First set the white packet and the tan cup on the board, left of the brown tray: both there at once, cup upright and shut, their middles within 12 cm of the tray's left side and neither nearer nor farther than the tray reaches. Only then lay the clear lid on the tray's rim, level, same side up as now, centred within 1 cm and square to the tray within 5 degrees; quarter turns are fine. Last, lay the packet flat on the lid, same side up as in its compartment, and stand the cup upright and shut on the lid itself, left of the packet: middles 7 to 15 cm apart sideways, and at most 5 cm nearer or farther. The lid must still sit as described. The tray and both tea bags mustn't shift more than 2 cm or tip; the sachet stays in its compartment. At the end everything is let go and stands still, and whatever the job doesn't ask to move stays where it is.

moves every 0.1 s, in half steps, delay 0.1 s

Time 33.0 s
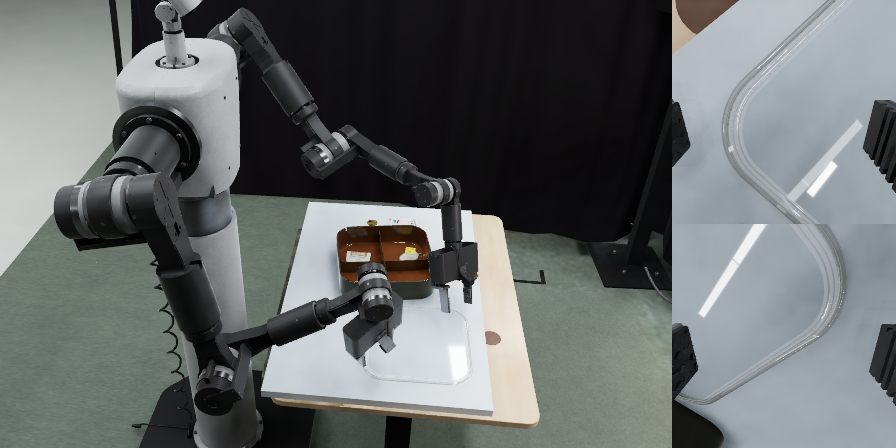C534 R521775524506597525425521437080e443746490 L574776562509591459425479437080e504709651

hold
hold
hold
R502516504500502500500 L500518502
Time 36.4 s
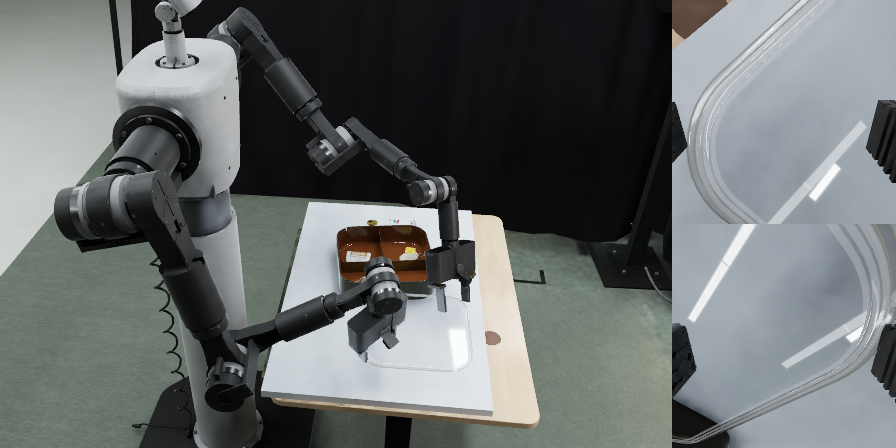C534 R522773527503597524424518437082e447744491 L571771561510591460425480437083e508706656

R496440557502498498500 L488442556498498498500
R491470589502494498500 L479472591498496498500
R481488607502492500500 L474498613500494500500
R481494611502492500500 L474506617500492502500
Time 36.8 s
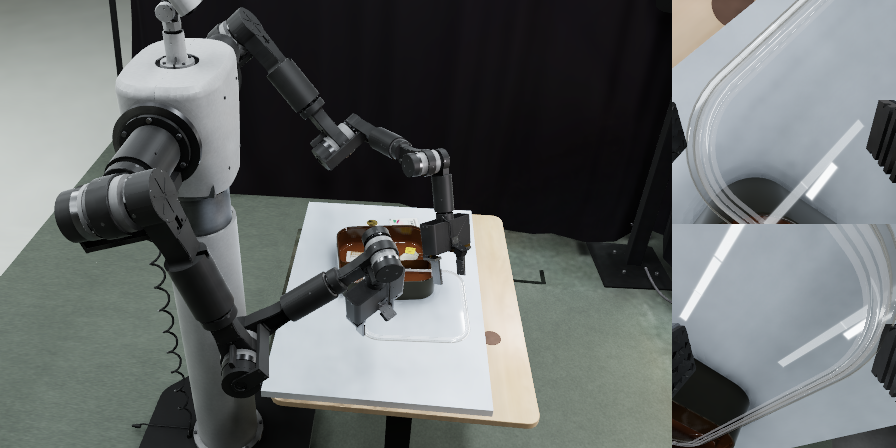C534 R521763539503597524425518436082e452741498 L568760574511591460426481436083e509711671

R479498611502492500500e502490542 L472508618500492502500e459560591
R477498611502492500500e506488538 L472508618500494500500e453558585
R481498607500492498500 L470508614498494502500
R479498611502492498500 L470508618500492502500
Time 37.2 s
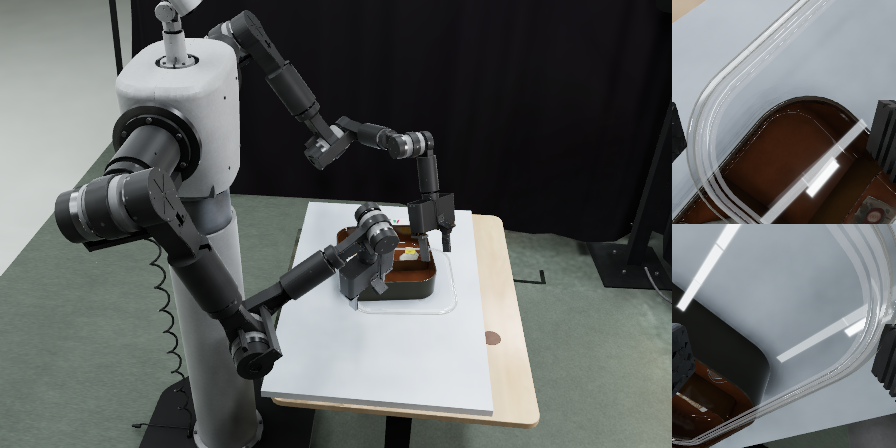C534 R517764561502597524428518433082e452739508 L563761598513591460429480432083e502721690

R477498611502492500500 L472506618500492500500
R477498611502492500500e516476539 L470506618500494500500
R480498601502494500500e521476526 L473508607502494500500e450524578
R485500584500492500500 L476510597502494500500e449520566
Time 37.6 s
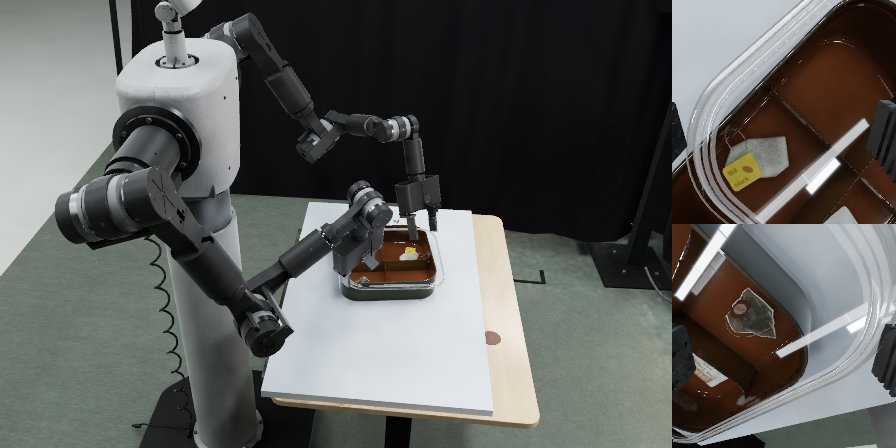C534 R513764583501597525431519430082e453735518 L557761621515591461432481429083e494726710

R488512560 L481520564
R492524539 L488530541
R496518519e512498485 L494520519
R497506506e518498478 L497506506
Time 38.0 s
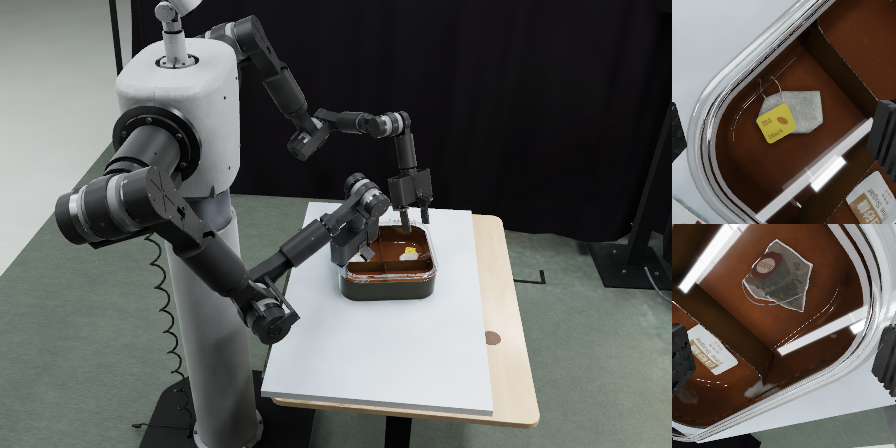C534 R511767594501597525433519428082e454733522 L555765633516591461434481428083e487729718

R504500496
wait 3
R500504500 L498504498
R500508500 L498506498
R500512500 L498510498
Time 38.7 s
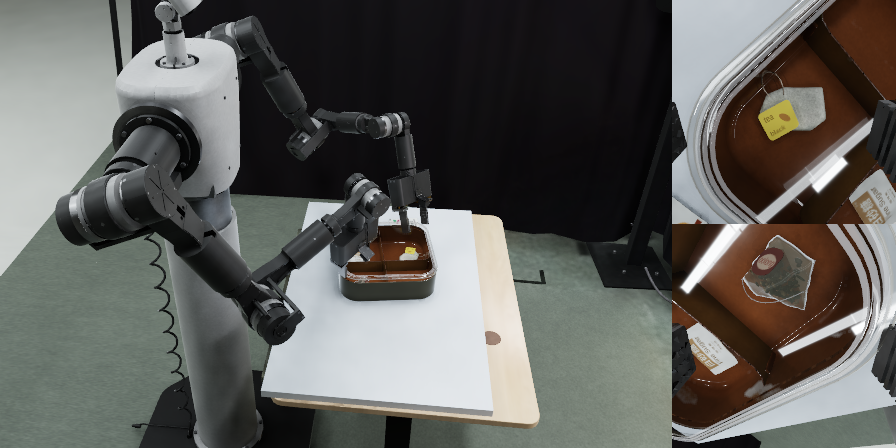C534 R511767594501597525433519428082e456733520 L554766633516591461434481428083e486729719

R498514500e519498470 L498514498
R493510495e522500461 L502510504
R496504482 L507504509
R488502481 L514500515
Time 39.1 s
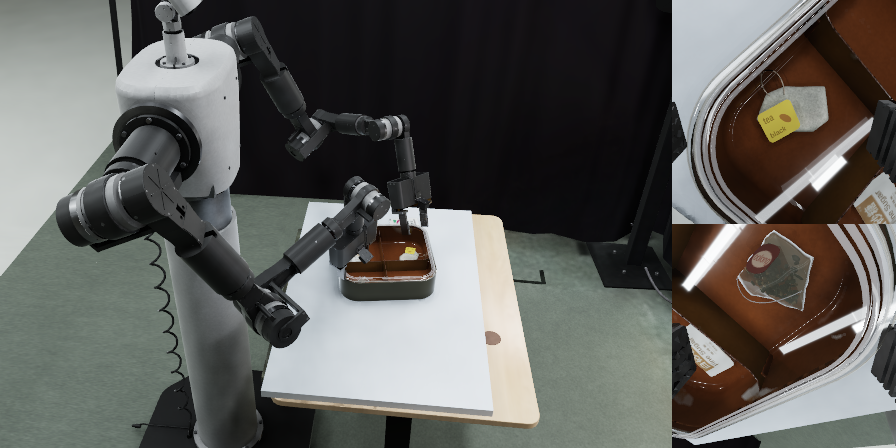C534 R510769593501597525434519428082e458733516 L554767633515591461433480428083e485729719

R482502480 L516500518
R484496482e509504467 L516494518
R486488485e517498468 L514484515
R496462484 L507460513500494502500
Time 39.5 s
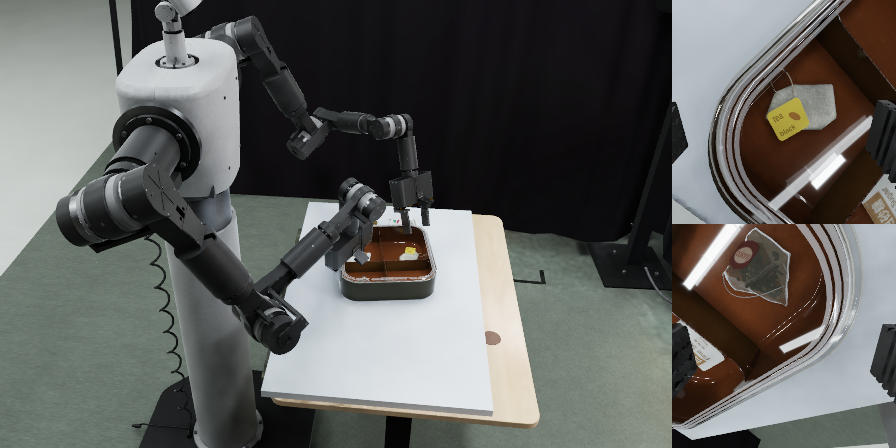C534 R507767591501597526434520428081e458734512 L556767635514591460433479429082e486728720

R499438488498498498500 L501438514502490504500
R505440455496486496500 L494458541511474509500
R510448419492476497500 L487486568520456516500
R517470392488474497500 L482502576524450520500
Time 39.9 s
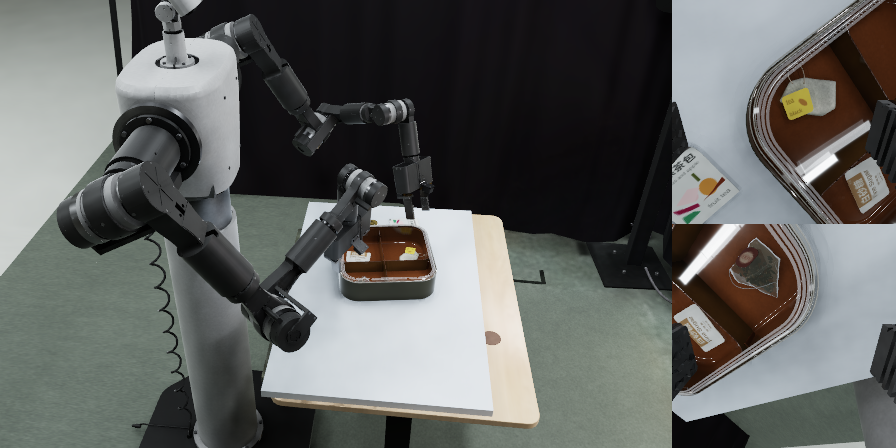C534 R506756584500597523440519422081e464731507 L556759643514594469447480417082e489725721

R518484385488472497500e541482411 L482506576522450520500
R518492380485474495500e534482406 L484510576522450520500
R518492380485474495500 L484514578522450520500e498510480
R514490382486472497500 L486552560518460516500e480524480
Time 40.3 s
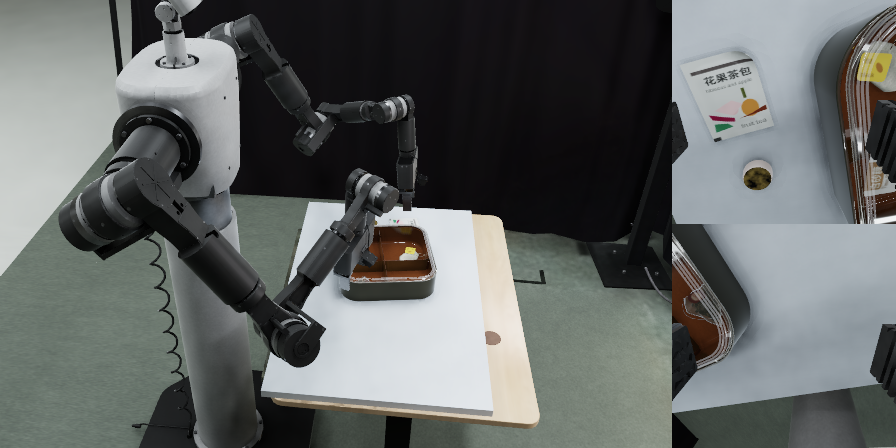C534 R509752561498599515459512410081e471727491 L551761660507599491485492401082e489725721

R516490380485472495500 L488588541513470513500
R516490382485472495500 L487584526509482509500
R514490382486474497500 L491564513502492504500
R510492406490480497500 L496532504
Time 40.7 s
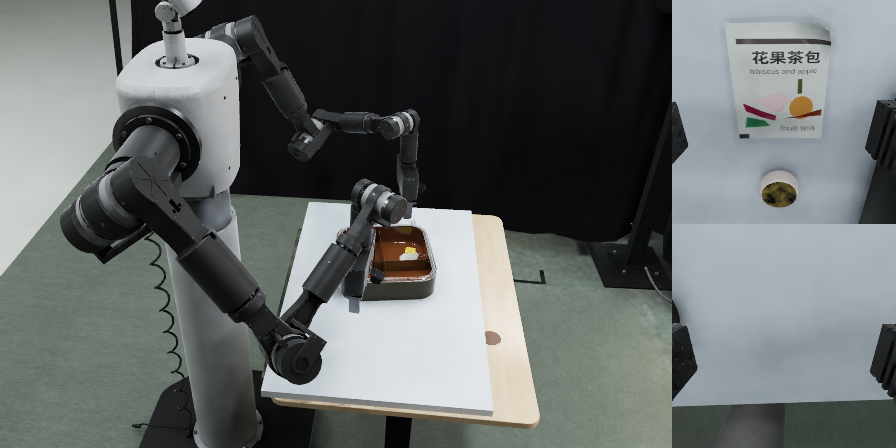C534 R512750538498600505481504402081e474723474 L551775669501600500505500400082e485729719

R509494431492486499500 L496510502
R504498463496494500500 Le499504492
R501500486
hold
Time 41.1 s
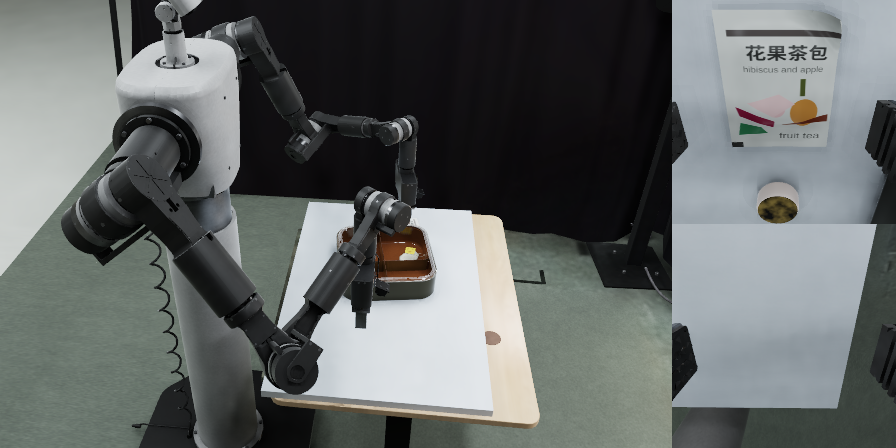C534 R513748526499600500490500401081e475720464 L550778668501600500505500400082e484731718

hold
hold
L500522502502500500487
L498544500500500502487
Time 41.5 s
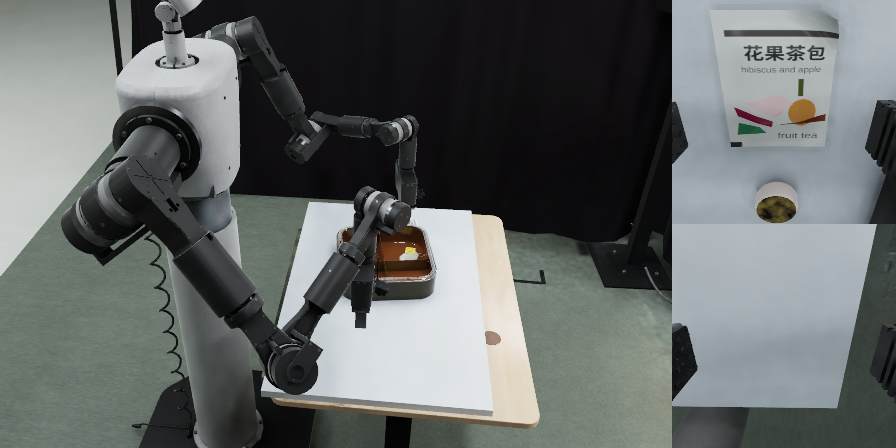C534 R513748526499600500490500400081e475720463 L550778669501600500506500400078e483731718

L496542498500500502494
L498528500
L498522500
L498522500
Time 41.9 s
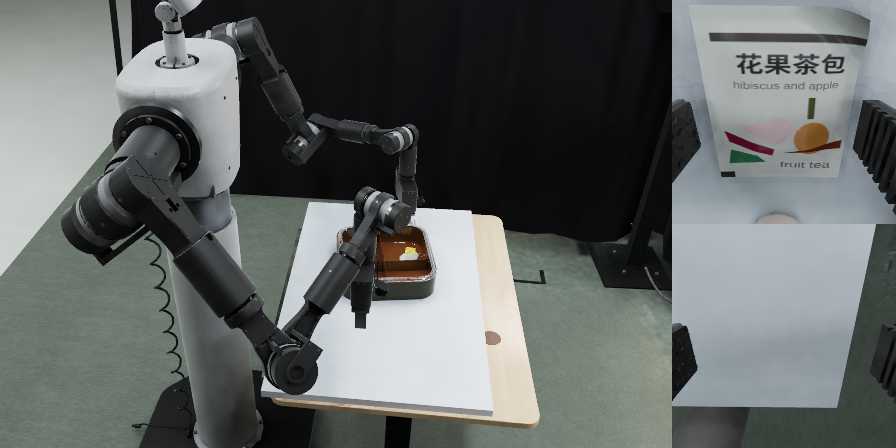C534 R513748526499600500490500401081e475720463 L550785669501600500506500400070e482732718

L498514500
hold
hold
hold
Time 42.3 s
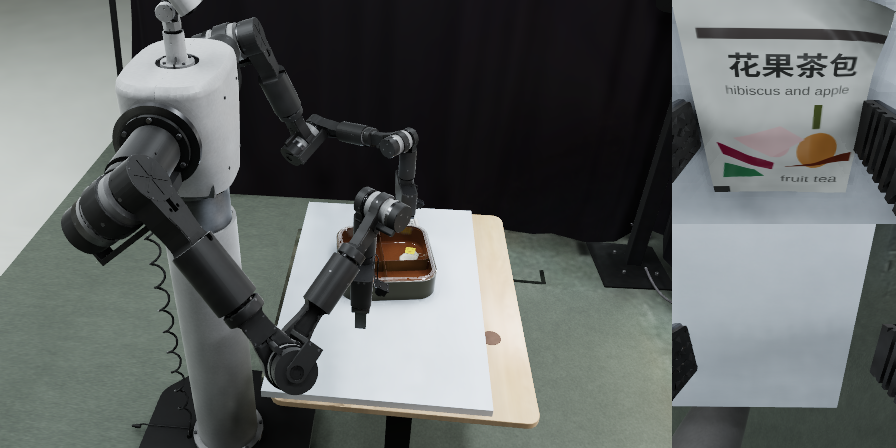C534 R513748526499600500490500401081e475720463 L550787669500600500506500400070e481733718

L500500498500500500463
L500502498500500500463
L500502500500500500478
L500502500500500500491
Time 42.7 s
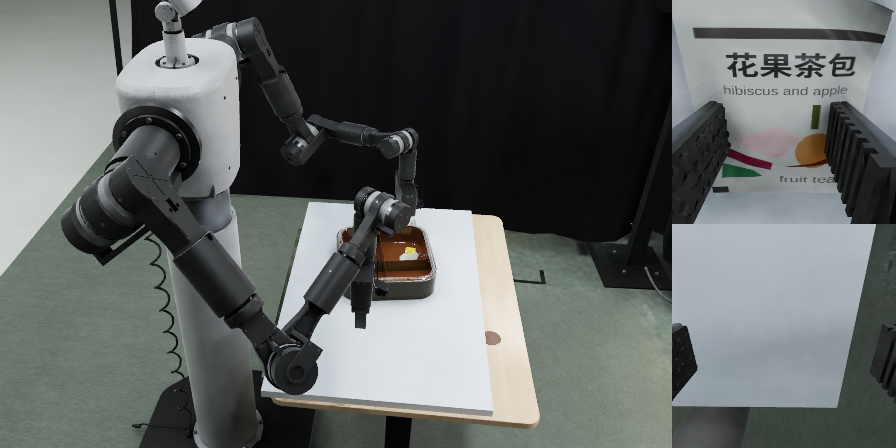C534 R513748526499600500490500401081e475720463 L550787669500600500506500400042e481733717

L500502500500500500491
L500502500500500500492
L500472500
L500442498
L498410484
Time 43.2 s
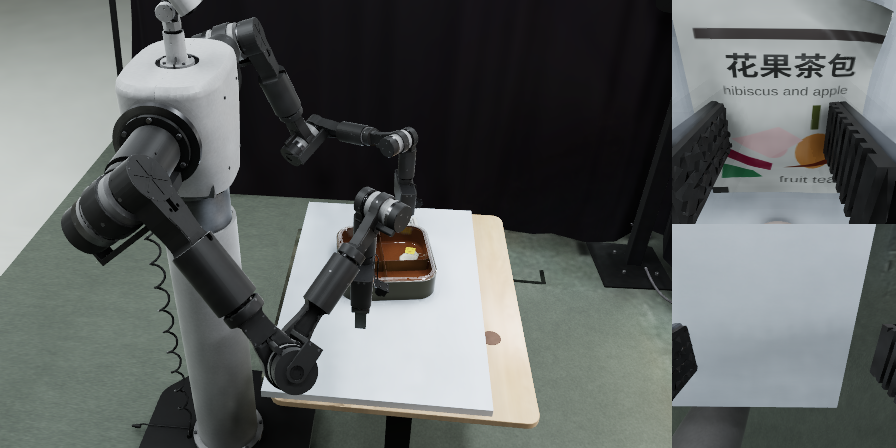C534 R513748526499600500490500401081e475720463 L549785669499600500506500400041e482733717

L497390470
L491404437e532498438
L482428407e525508413
L471462380
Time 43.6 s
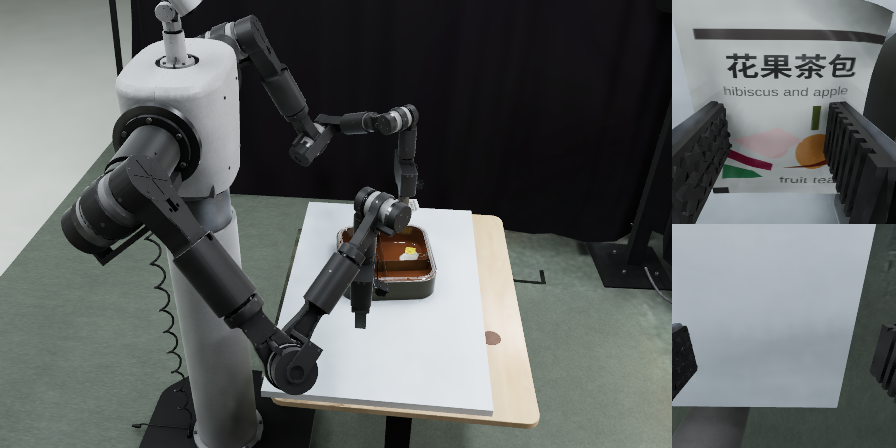C534 R513748526499600500490500401081e475720463 L547766661500600501507501400041e488731710

L469488375
L465498373
L465498375
L465498375e489510391
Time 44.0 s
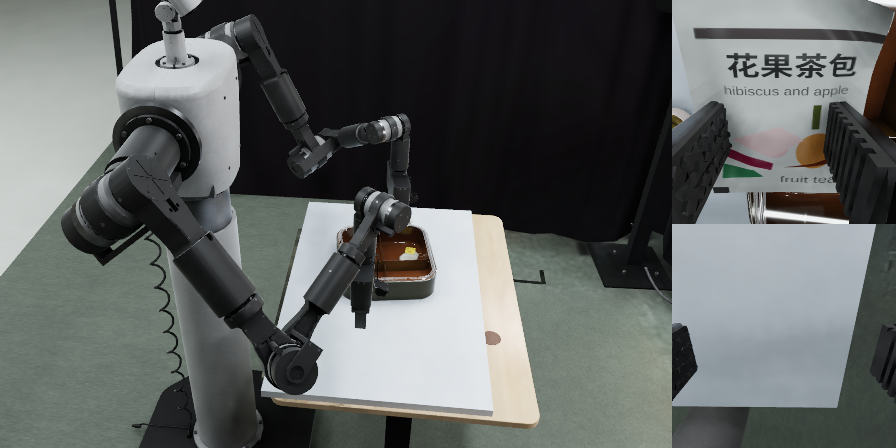C534 R513748526499600500490500401081e475720463 L540763636500600500507500400041e489733691

L465498375e486504389
L462494371
L465488379
L478508422
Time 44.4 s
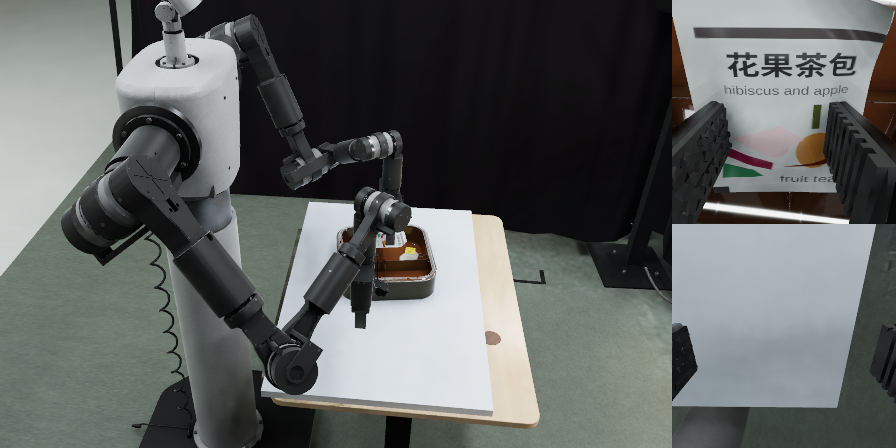C534 R513748526499600500490500401081e475720463 L533762612500600500507500400041e488733672

L490534461
L495540488e502502516
L496534498e504502522
L503518506
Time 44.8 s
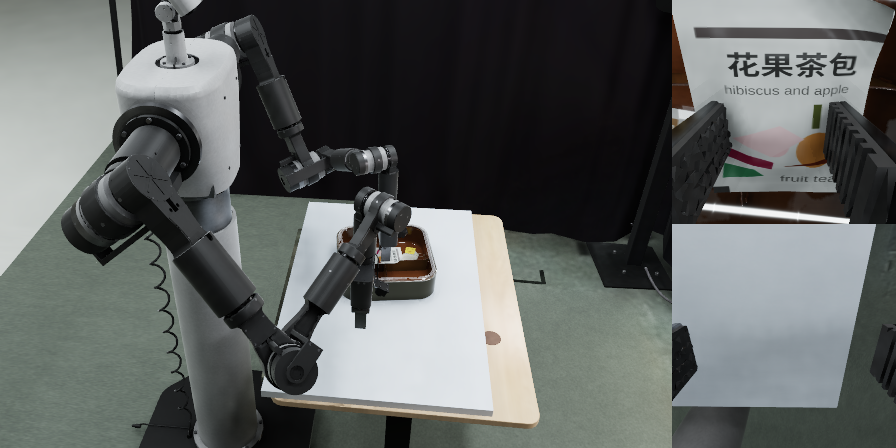C534 R513748526499600500490500401081e475720463 L531767603500600499506499400041e487733667

L500506502
hold
hold
L500498500500500500530
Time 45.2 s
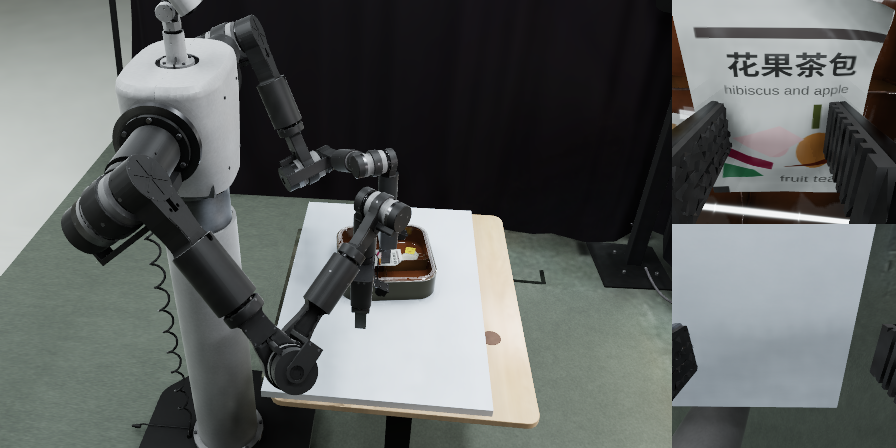C534 R513748526499600500490500401081e475720463 L531769604500600500506500400041e487733668

L500498500500500500530
L500498500500500500517
hold
L501470506
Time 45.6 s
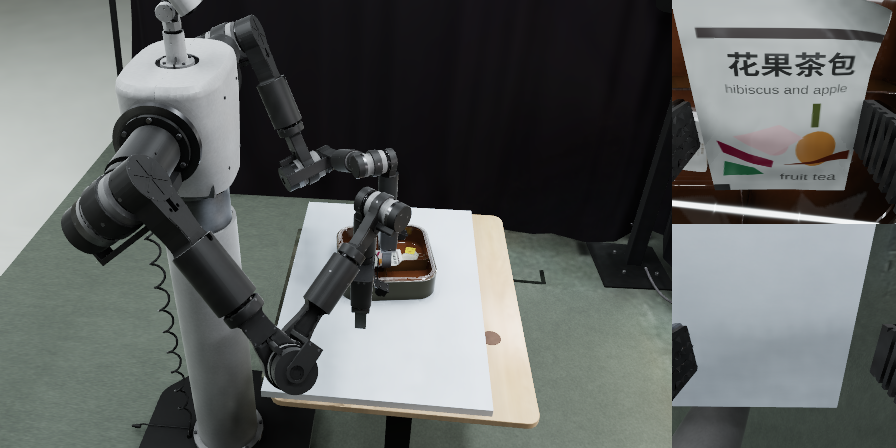C534 R513748526499600500490500401081e475720463 L531769604500600500506500400071e488732669

L499440512e524480501
L498452559498500504500e516494539
L497476605499500508500
L494496631501498510500
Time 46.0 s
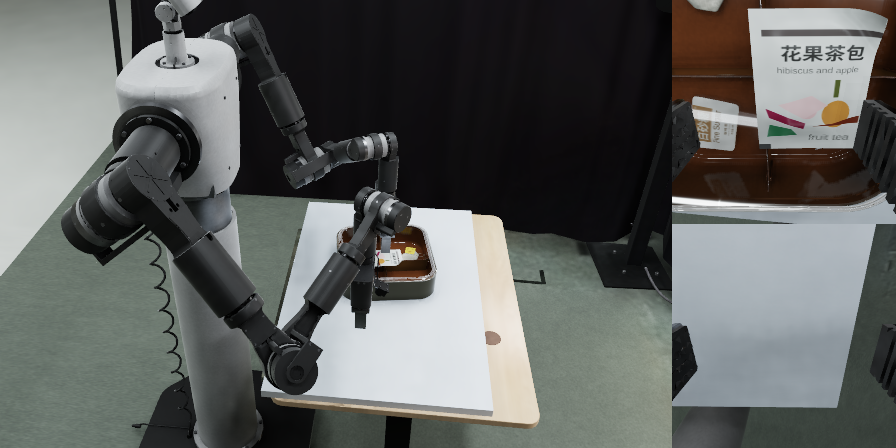C534 R513748526499600500490500401081e475720463 L530760612498600500505500400071e490731673

L492502634499498508500
L490504636499498508500
L490504636501498510500e466520578
L492510634501498510500e463518570
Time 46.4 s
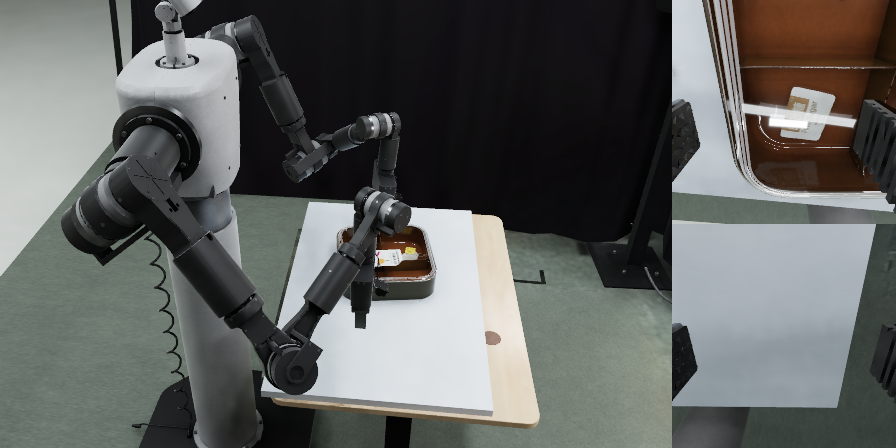C534 R513748526499600500490500401081e475720463 L528760639491600499505500400071e486735692

L489516630499498510500
L491552608501498508500
L492586581503498506500
L492578553e453518533
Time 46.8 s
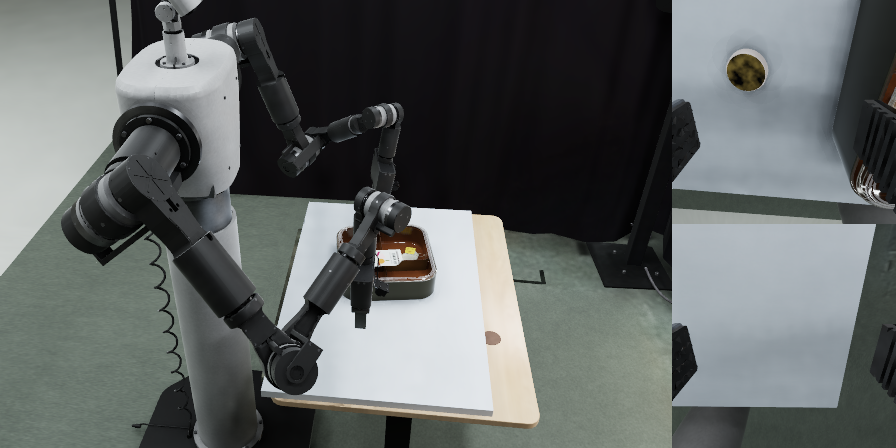C534 R513748526499600500490500401081e475720463 L527767662485599498505499400071e478738706

L493562531e463516512
L495532509
L496510504
hold
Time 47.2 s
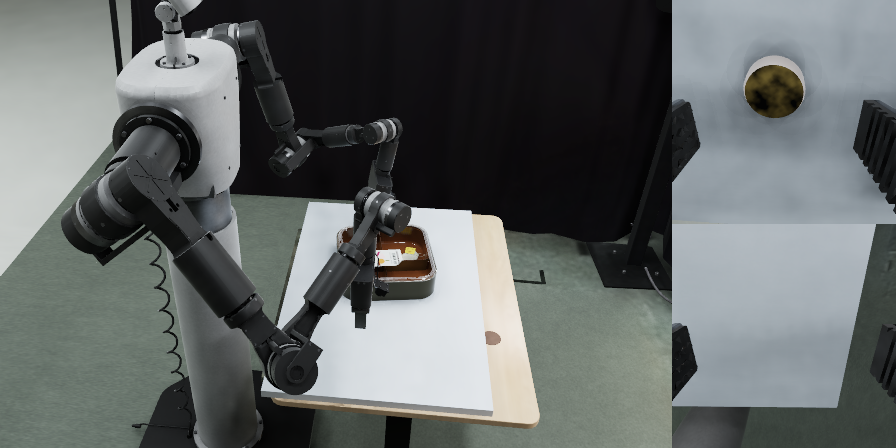C534 R513748526499600500490500401081e475720463 L526778667483599499505500400071e472741710

hold
hold
L500518502498500500488
L502538502498500500488
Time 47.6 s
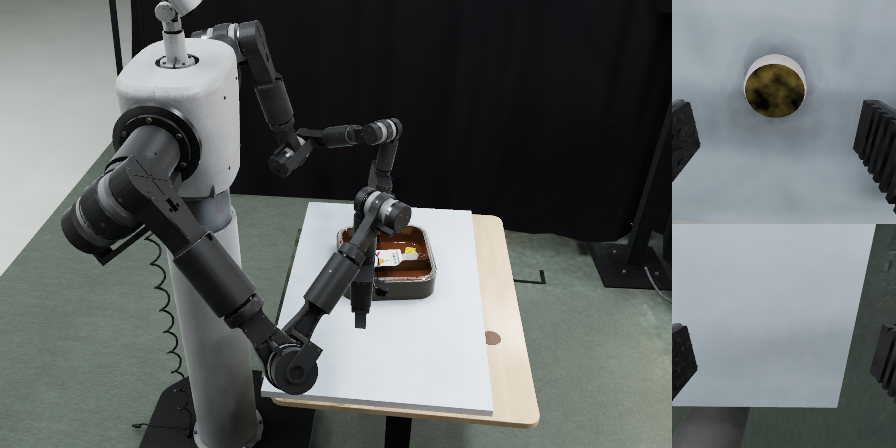C534 R513748526499600500490500401081e475720463 L526779667483599499505500400068e471741710

L500536504500500502494
L498526502
L498520502
L498520502
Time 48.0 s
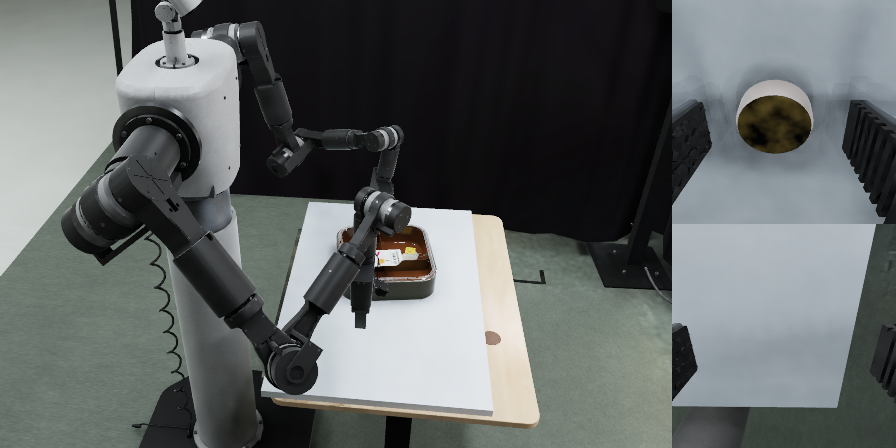C534 R513748526499600500490500401081e475720463 L527785667483599498506499400060e470741711

L498512500e493506489
Le495506488
hold
hold
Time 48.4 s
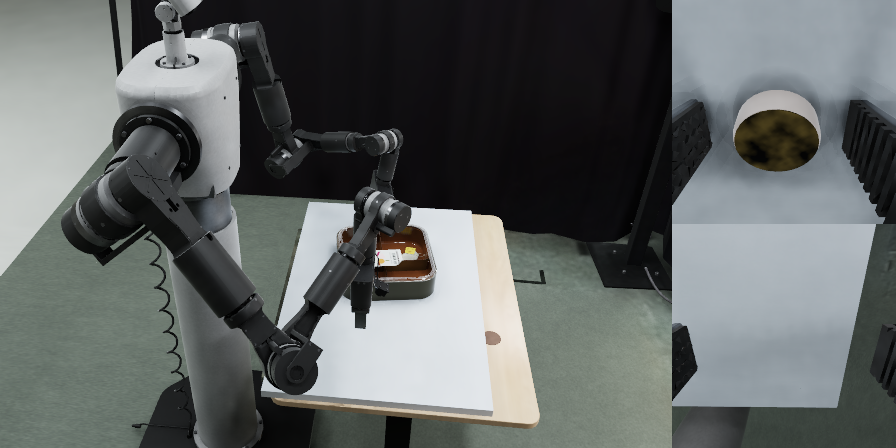C534 R513748526499600500490500401081e475720463 L527787668483599499505500400060e469742710

hold
L498498500500500500464
L494498499500500500464
L496500498500500500479
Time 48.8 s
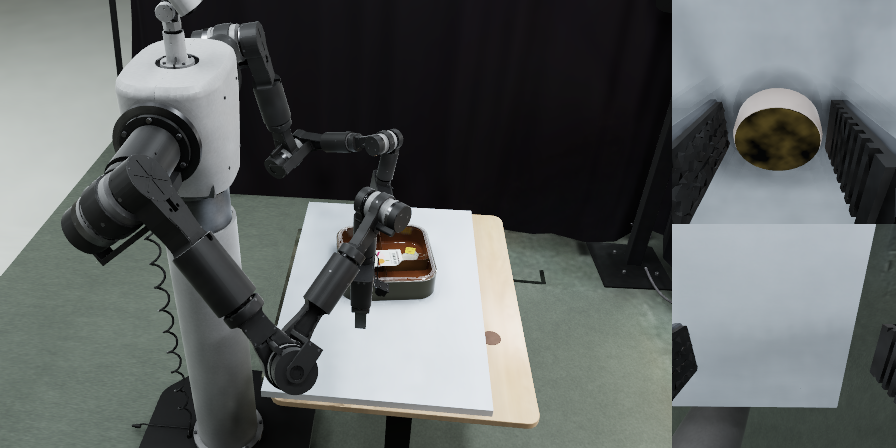C534 R513748526499600500490500401081e475720463 L526787668483599499505500400040e469742710

L498502500500500500489
L500500500500500500489
L498500500500500500489
L500472498
L500446498
L506422477
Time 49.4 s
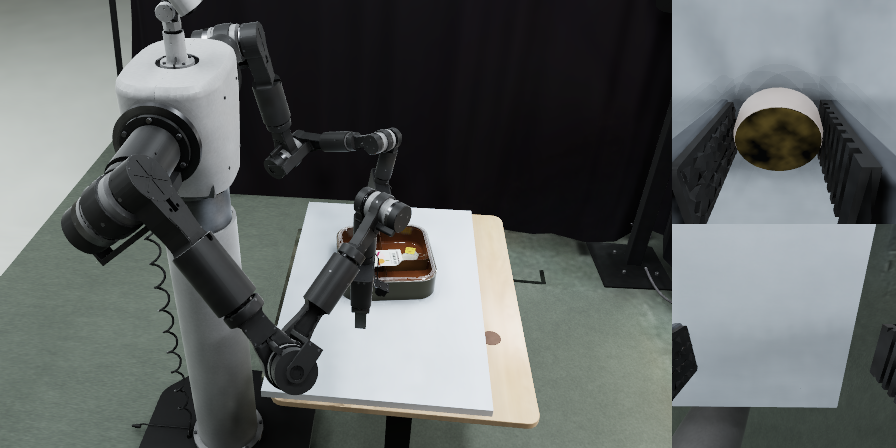C534 R513748526499600500490500401081e475720463 L525784668482598499505500400035e469742709

L512406457e543492433
L519412428e549490408
L520430405
L523458393
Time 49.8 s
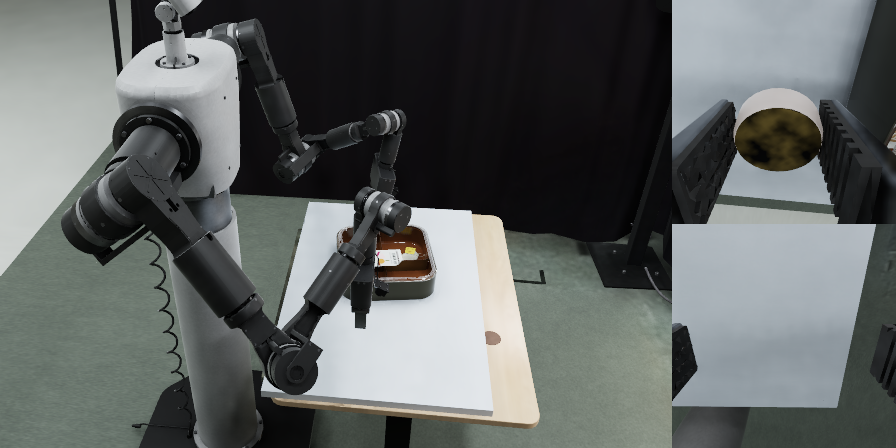C534 R513748526499600500490500401081e475720463 L527767658482598499506500400035e477740697

L524482383
L520484387e528480407
L519478393e529474411
L511504430
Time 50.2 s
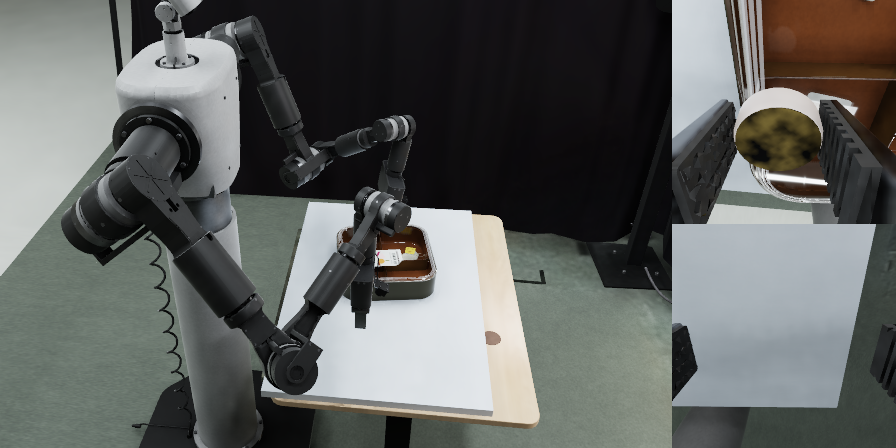C534 R513748526499600500490500401081e475720463 L531762637482598499506500400035e484736681

L505530473
L500538496
L498532500
L498516502
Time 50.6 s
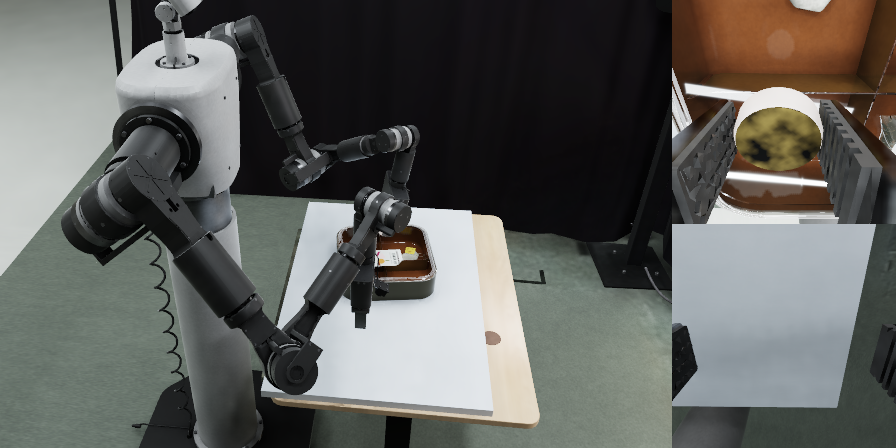C534 R513748526499600500490500401081e475720463 L533766629483599498506499400035e485735676

L498506502e503498510
Le505498510
hold
hold
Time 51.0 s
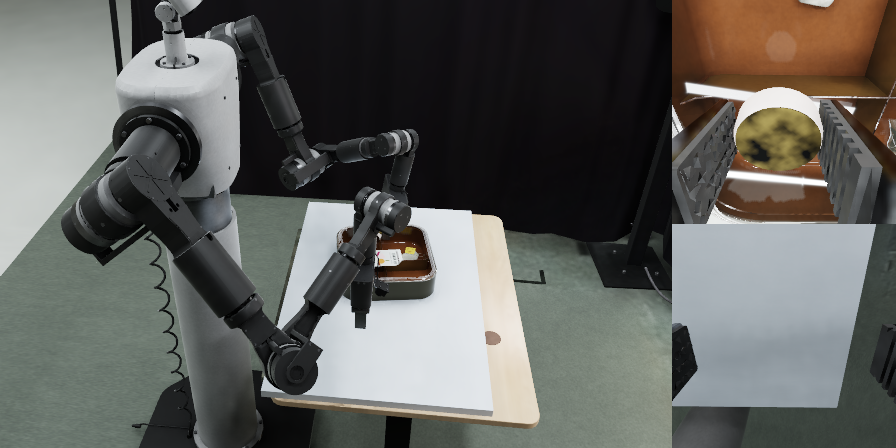C534 R513748526499600500490500401081e475720463 L532768630483598499506500400035e484736677

hold
L500498500500500500528
L500498500500500500528
L500498500500498500516
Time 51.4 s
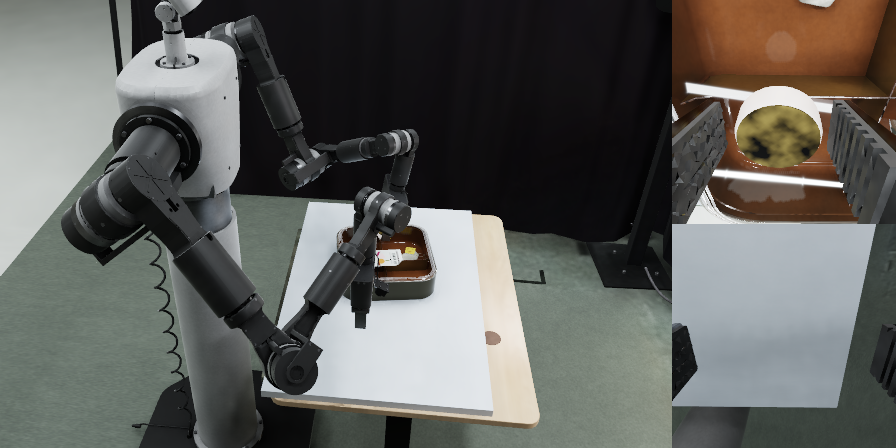C534 R513748526499600500490500401081e475720463 L532768630483598499506500400054e485736678

hold
L500476500
L502456500e522484500
L519434510e538472502
